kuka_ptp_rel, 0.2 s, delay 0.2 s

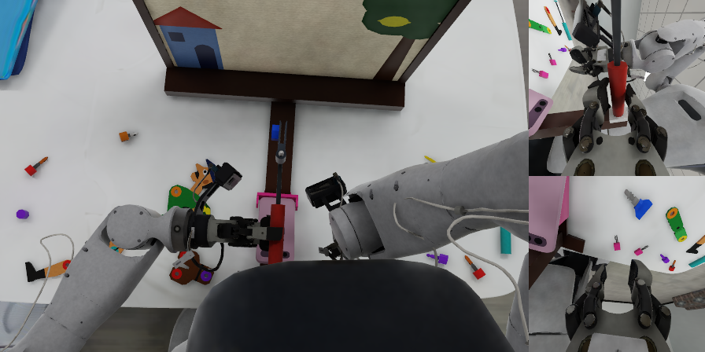R joints 38 -91 -67 -122 78 23 10, 220 -139 132, -10 -7 -99, 42 -91 2, 40. L joints 88 -58 -60 -97 -32 -21 -64, 235 10 250, -3 -99 13, 0 13 99, 25. Camera 193 31 1072, 17 0 -99, 1 -100 0

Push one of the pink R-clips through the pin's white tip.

R: PTP_REL {A1 -3.17, A2 -0.67, A3 -1.44, A4 1.85, A5 -2.03, A6 -1.19, A7 0.18}
R: GRIP(41.5)
L: GRIP(0.0)
